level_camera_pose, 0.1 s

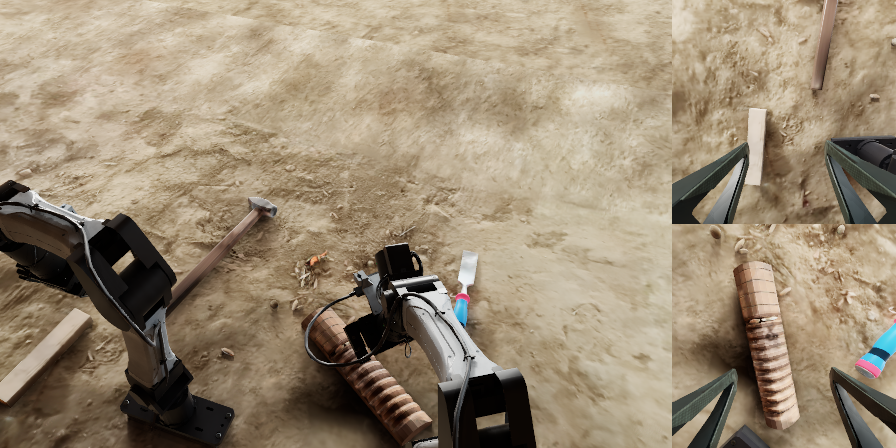R 81 913 588, -16 93 32, 89 0 45, 98. L -464 846 659, 12 96 27, 94 -2 -34, 81. Camera 1334, 0 72 69, 100 0 0
R520728397484593532589500545098 L384712415512596527594498466081

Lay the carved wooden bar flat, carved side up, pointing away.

R514740395481595526581500558098 L371723408512597522589499455076
